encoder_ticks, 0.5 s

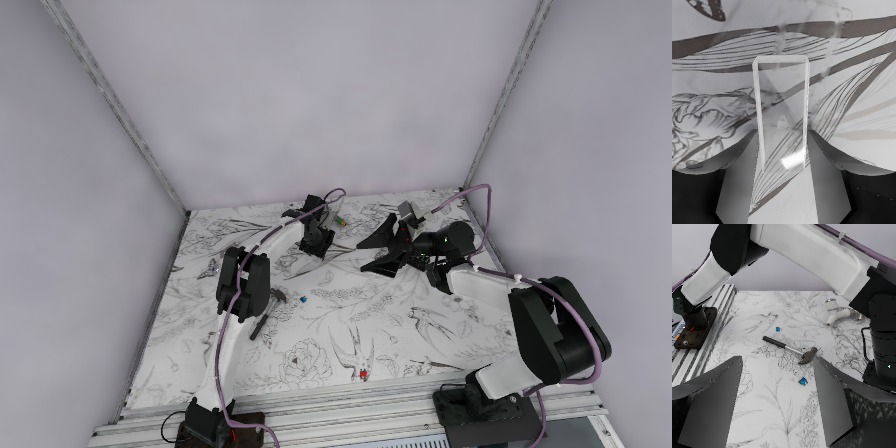R joints 14 88 43 72 -75 27, 281 -64 281, -1 99 13, 100 1 -1, 59. L joints -27 142 122 -46 2 5, 484 56 18, 33 -22 -92, -54 -84 1, 38. Camera -93 21 824, 66 -4 -75, -9 -100 -3
2205,3046,2538,2873,1196,2361,59,1743,3668,3432,1529,2073,2107,38

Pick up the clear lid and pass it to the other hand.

2205,3046,2538,2873,1196,2361,60,1748,3531,3354,1530,2141,2137,0
